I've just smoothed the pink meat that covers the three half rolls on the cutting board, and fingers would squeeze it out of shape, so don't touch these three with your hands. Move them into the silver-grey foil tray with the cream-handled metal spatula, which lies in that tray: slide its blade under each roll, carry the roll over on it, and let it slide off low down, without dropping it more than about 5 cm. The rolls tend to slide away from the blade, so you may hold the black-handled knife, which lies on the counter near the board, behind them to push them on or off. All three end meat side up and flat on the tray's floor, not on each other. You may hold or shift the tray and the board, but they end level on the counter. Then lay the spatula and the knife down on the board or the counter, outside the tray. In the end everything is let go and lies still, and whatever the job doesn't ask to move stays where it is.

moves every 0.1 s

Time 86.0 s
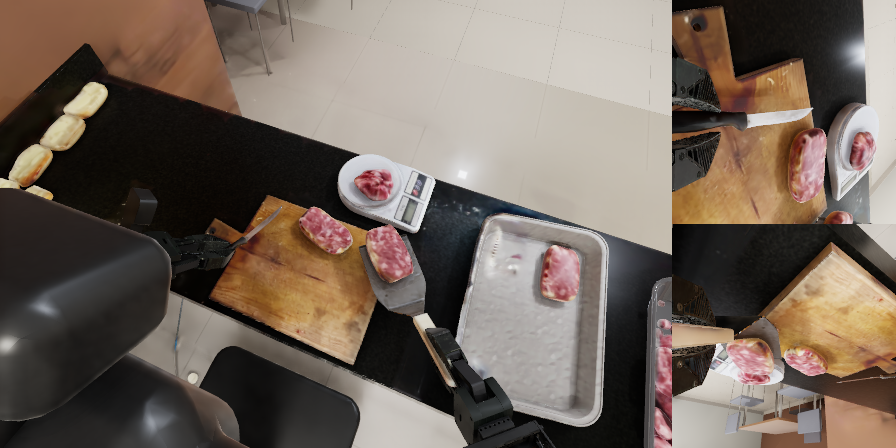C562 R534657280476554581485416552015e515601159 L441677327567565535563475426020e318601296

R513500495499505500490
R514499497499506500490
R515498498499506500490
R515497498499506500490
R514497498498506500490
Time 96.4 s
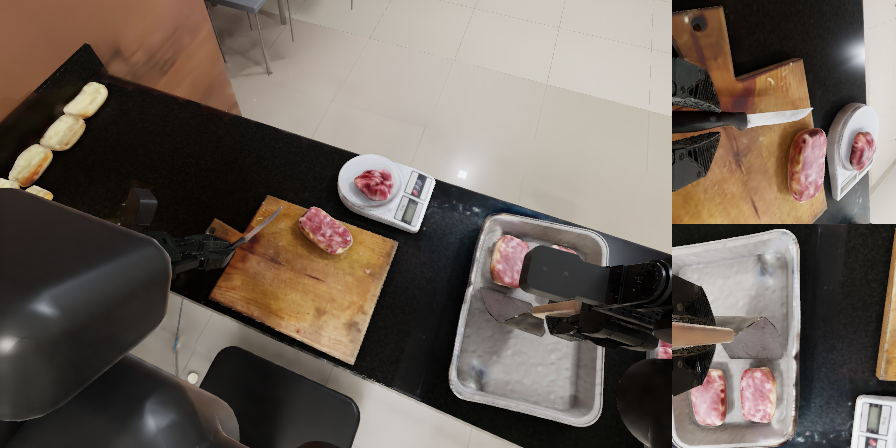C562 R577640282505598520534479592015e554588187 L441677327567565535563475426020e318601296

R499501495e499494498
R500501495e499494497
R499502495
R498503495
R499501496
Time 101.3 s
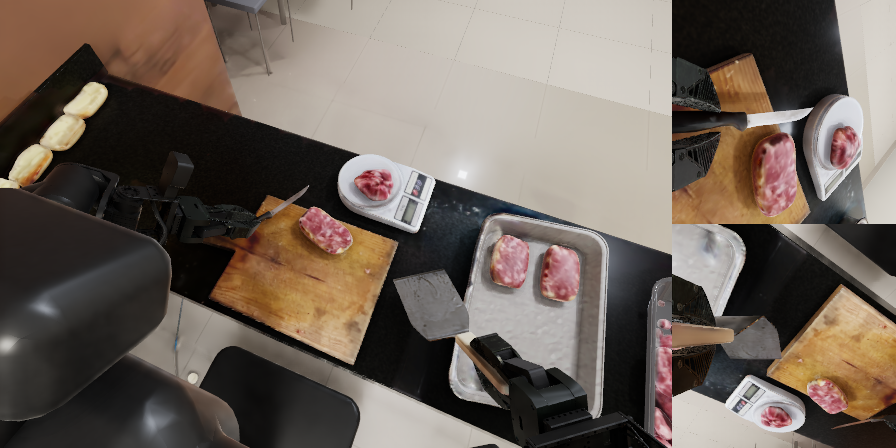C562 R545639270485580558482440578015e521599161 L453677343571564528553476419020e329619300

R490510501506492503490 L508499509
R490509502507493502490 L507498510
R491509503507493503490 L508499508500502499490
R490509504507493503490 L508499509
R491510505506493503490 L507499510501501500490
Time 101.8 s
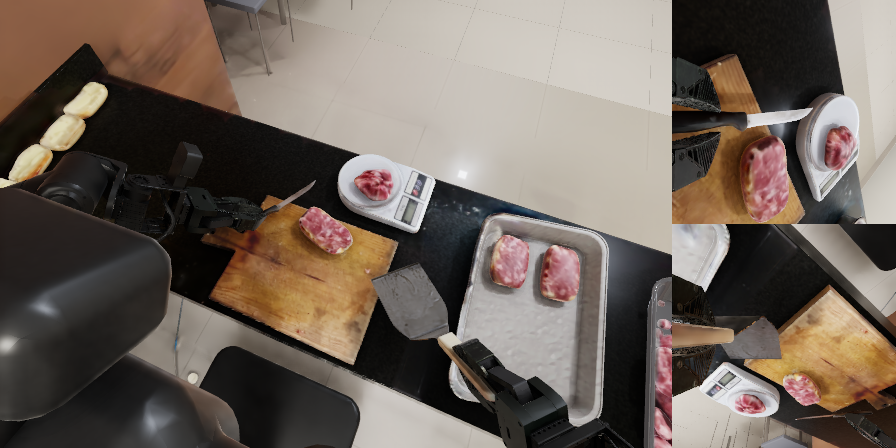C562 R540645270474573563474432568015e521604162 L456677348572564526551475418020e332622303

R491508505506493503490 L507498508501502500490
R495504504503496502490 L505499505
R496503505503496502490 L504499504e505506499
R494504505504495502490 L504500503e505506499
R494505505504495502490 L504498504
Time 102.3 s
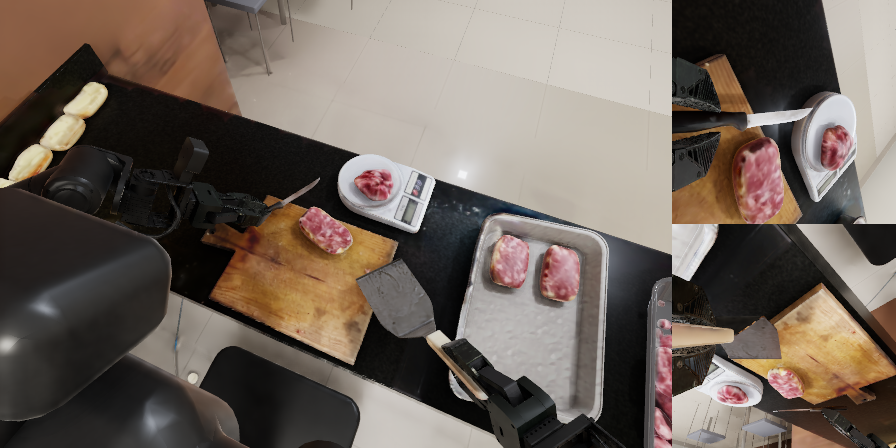C562 R538648272466568565470427561015e523607165 L458677350573564525550476417020e335625304

R495504506504496502490 L503498504500501499490
R495503506504496502490 L503499503
R495502505503496502490 L501500503
R496502505502497502490
R497502505502498502490
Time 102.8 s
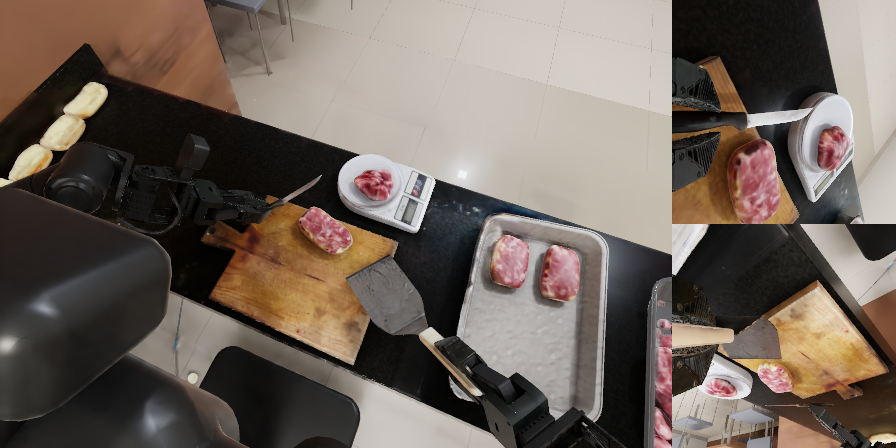C562 R536651273461565566469424557015e526610167 L459677351573564524549475416020e336625305

R496502504503498502490
R496501504503497501490
R497500504502498501490
R498500504502498501490
R497500504
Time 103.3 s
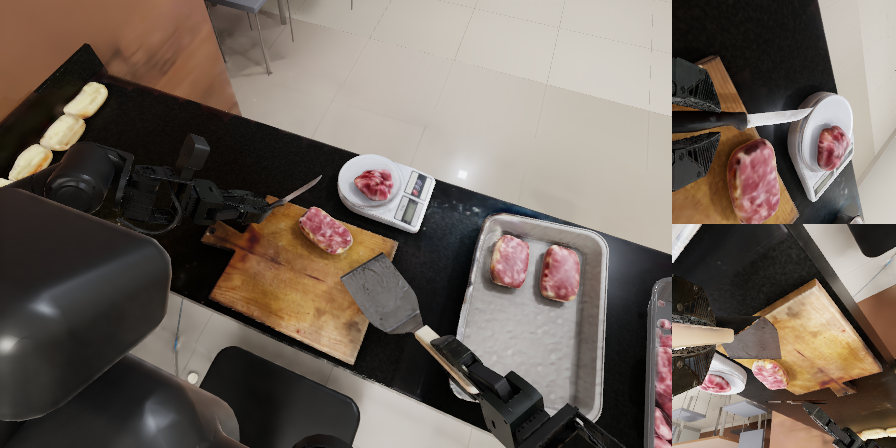C562 R535652274458562566468422553015e527612169 L459677351573564524549475416020e336625305

R497500504501499501490e505497501
R497500503502498502490e505496501
R497501501
R498501502
R498499503501499501490
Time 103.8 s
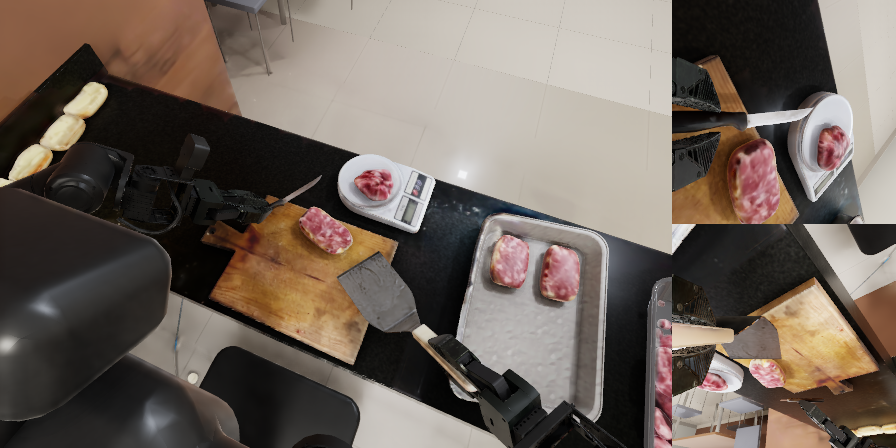C562 R534653275456561566468421552015e528612170 L459677351573564524549475416020e336625305

R497499503502498501490
R497500503
R498500504501498501490
R498500503
R498500503502499501490
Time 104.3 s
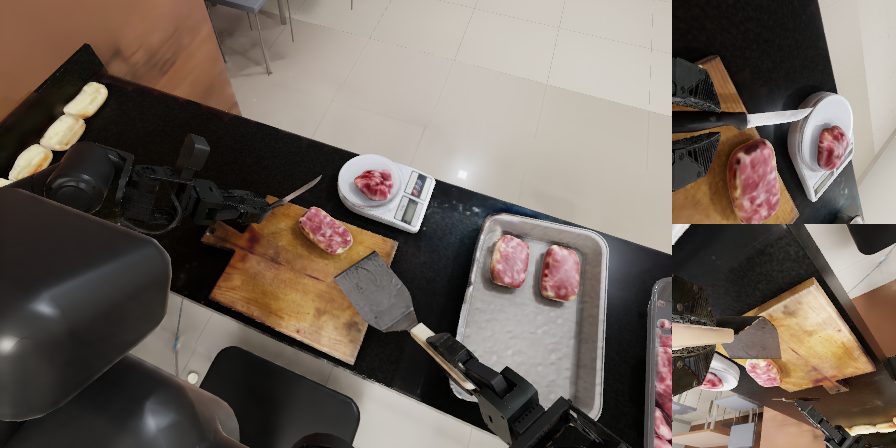C562 R533654275454560565467420550015e529612171 L459677351573564524549475416020e336625305

R497499503
R498498503e504494499
R499498502e505493499
hold
hold
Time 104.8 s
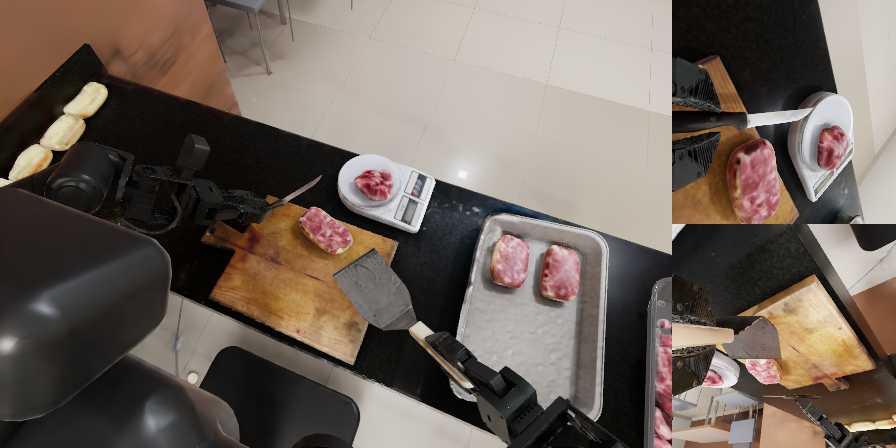C562 R533654276454559566467419549015e529611171 L459677351573564524549475416020e336625305

hold
R499498501
R499499501
hold
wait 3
Re507486497
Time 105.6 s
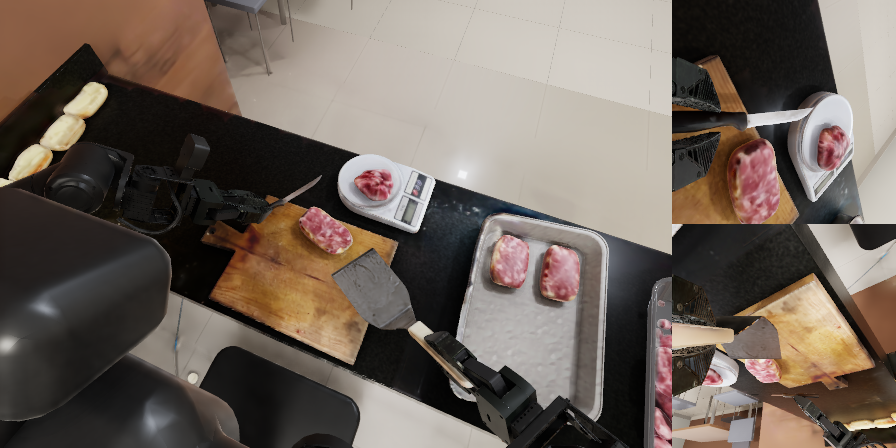C562 R533654277453558567468419548015e530610171 L459677351573564524549475416020e336625305

Re511472493
R499501497e513464493
R499501497e513462495
R500503498e514460497
R499503499e516456499
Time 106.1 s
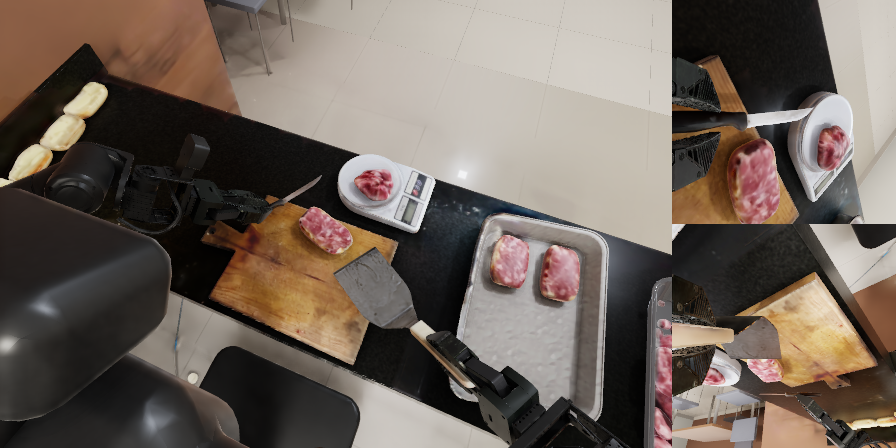C562 R533653276454558567468419549015e534597168 L459677351573564524549475416020e336625305

R498502500e514463501
R497502499
R498500502
R499498504
R500498502
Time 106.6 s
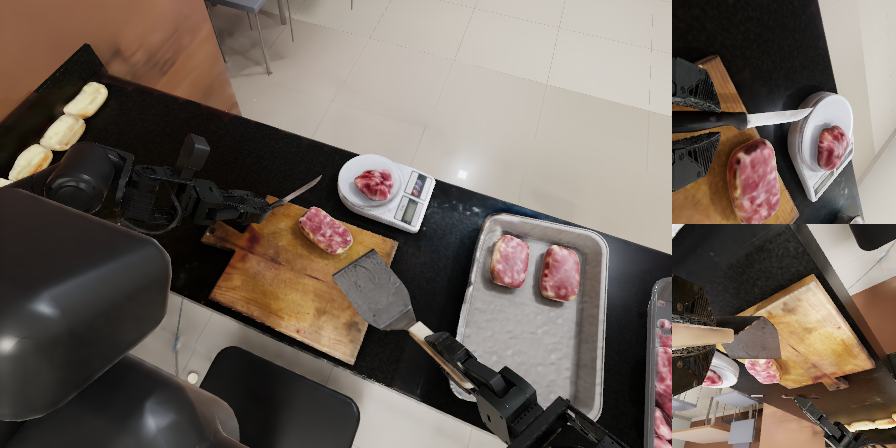C562 R533654276453559566467419549015e536590168 L459677351573564524549475416020e336625305

hold
hold
hold
hold
hold
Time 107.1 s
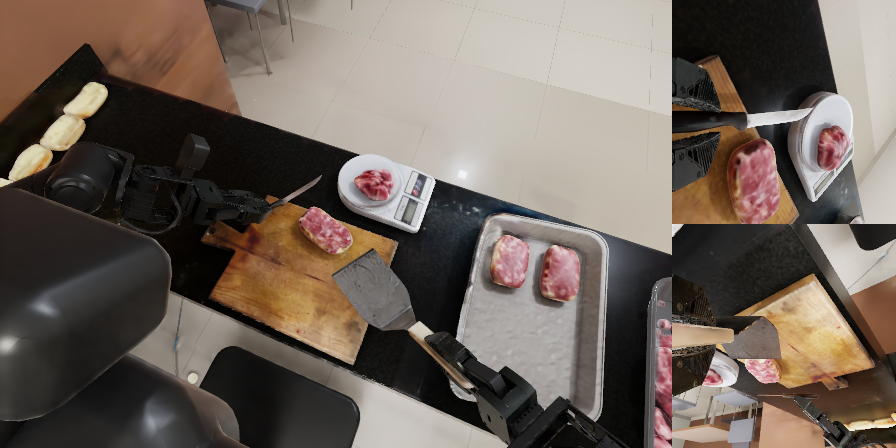C562 R533654276453559566467419549015e537589168 L459677351573564524549475416020e336625305

hold
R499506503 L502504497499500502490
R497511505500499501490 L504507494498500503490
R495513505 L506507493498501503490
R497513506 L505508494498501503490
R497513505 L505508494498500503490
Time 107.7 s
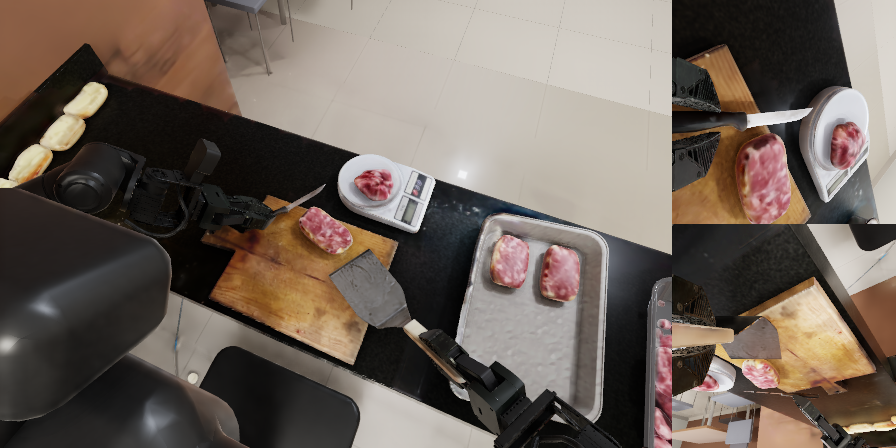C562 R531659278452558566467419548015e539590170 L461681348570568522550475417020e340628306

R496513505 L505508493498500503490
R497512505 L505507493498500503490
R496510506501499501490 L504505496
R496510506 L503503498499500501490
R495508508 L501502499
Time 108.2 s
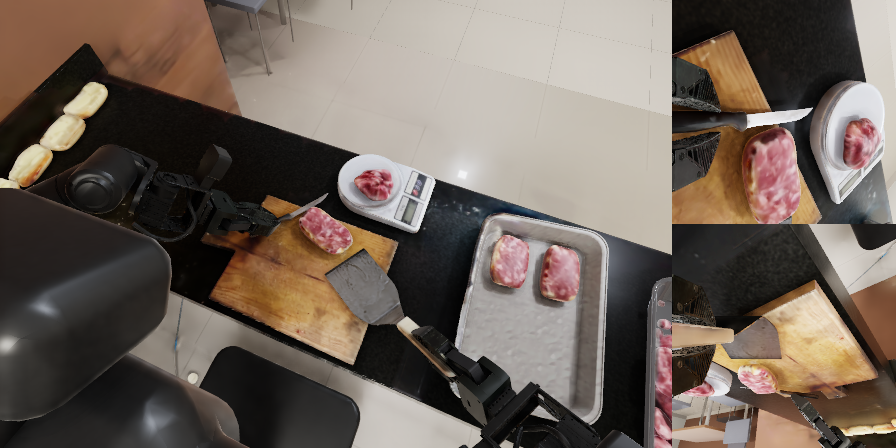C562 R530665281451557566468418547015e541592172 L463683346567571520551475417020e343631307

R494505509
R492503510
R491503511
R491502511
R491502510
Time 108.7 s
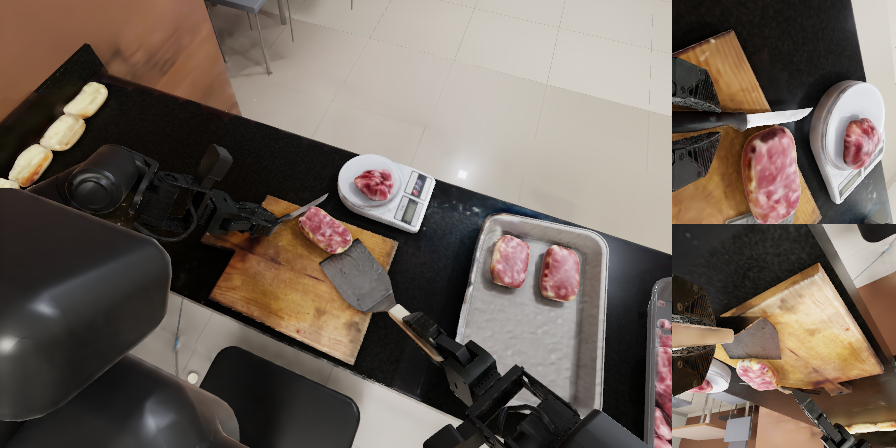C562 R526665287452557567468418547015e543592175 L463683346567571520551475418020e343631307

R491502510
R490502511
R490502511
R491502509
R492502509
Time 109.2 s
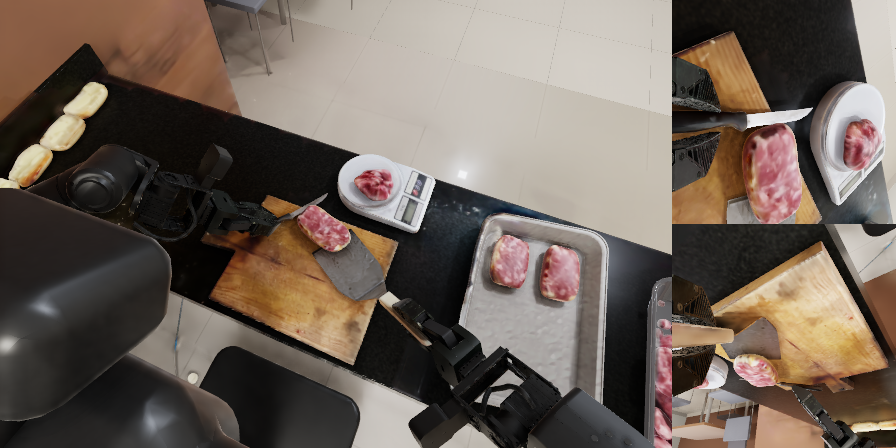C562 R522665293452557566468418547015e546592178 L463684346567572520551475418020e343631307

R491502510
R491502511
R491502511
R491502511
R490502510
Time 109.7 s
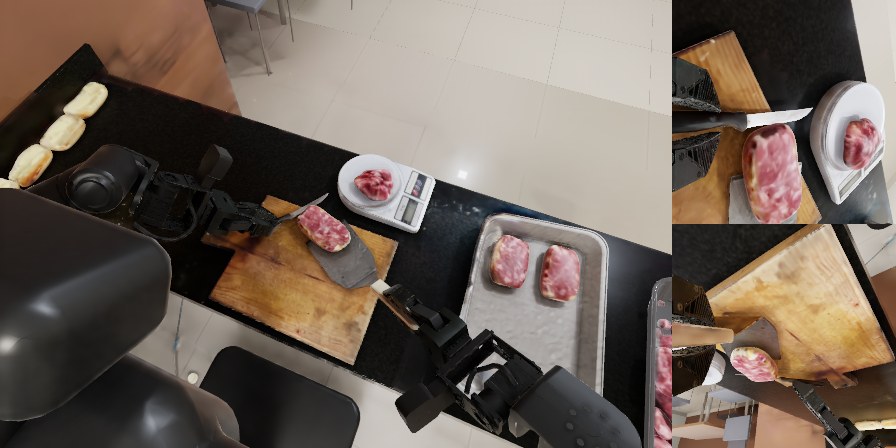C562 R519665299452557567468418547015e550592182 L463683346567571520551475418020e343631307

R490502510
R491502509
R492502509
R491502510
R491502511 L499500501
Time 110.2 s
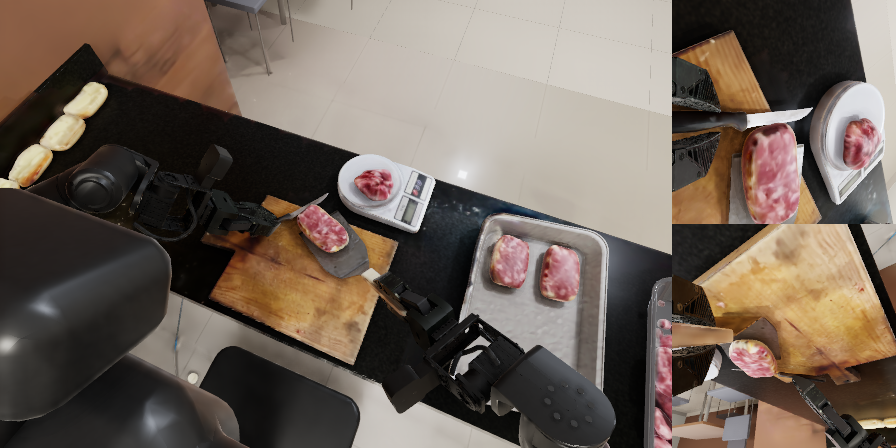C562 R514665305452557567468418547015e554590188 L463683346567571520551475417020e343631307

R490502511
R491502509
R493502506 L497498504
R494502505 L496497507
R497501502 L495494510501500499490
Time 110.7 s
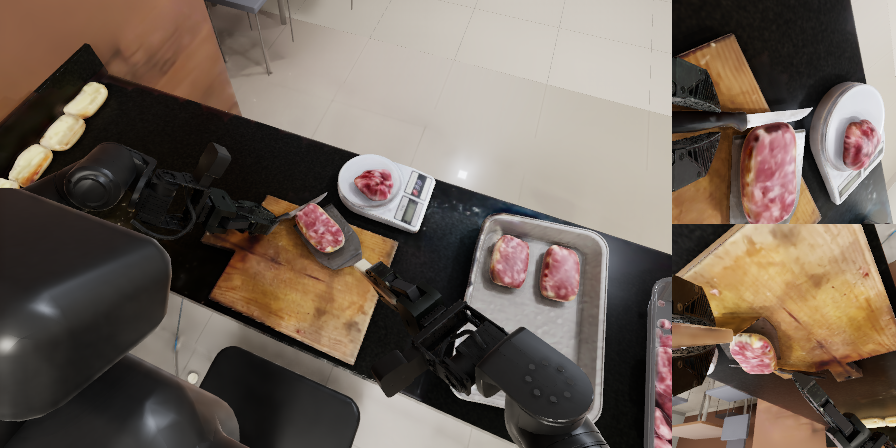C562 R511665309451557566468418547015e557588193 L462683347567571519550475417020e343630308

R499500499500500500490 L494492510502500498490
R500499498 L494493509
R501496497501500501490 L496492505502499497490
R502493497502500501490 L498487504503500495490
R504493499503501501490 L496490502503500496490
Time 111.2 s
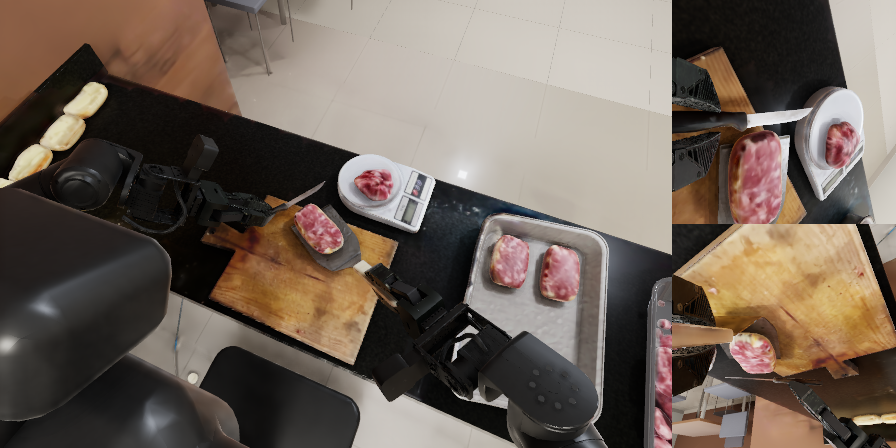C562 R511664308451556567469417546015e556589191 L460678350572566522549475416020e339627307

R503494500 L497495502
R502494499502500501490
R501494499
R502495500
R502495500501501501490
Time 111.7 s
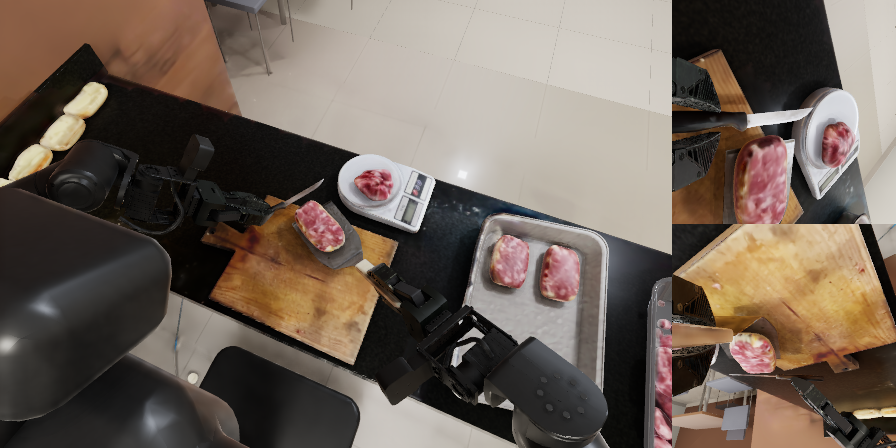C562 R512662308450554568469416544015e555590189 L460677350572565523549475416020e337626306

R501495500
R500495500
R500495500501500501490
R500495500
R501496501
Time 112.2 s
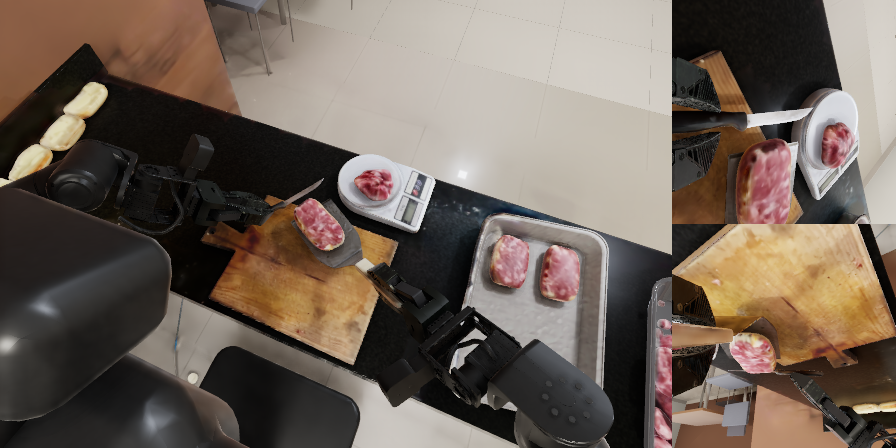C562 R512660307450552569470415543015e554590188 L460677350572565523549475416020e337626306

R502497501501500501490
R501497500
R501496500
R501496501
R500495501502501501490
